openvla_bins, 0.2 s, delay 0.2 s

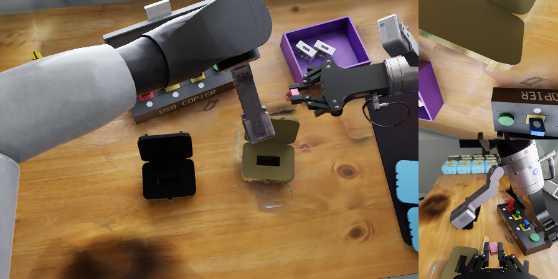R 143 -74 736, -96 15 23, -7 -94 35, 13. L 35 -163 846, 3 -10 99, -93 35 7, 32. Camera 812, 0 -36 -93

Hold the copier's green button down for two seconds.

128 128 128 128 128 128 0 128 130 134 129 128 128 114
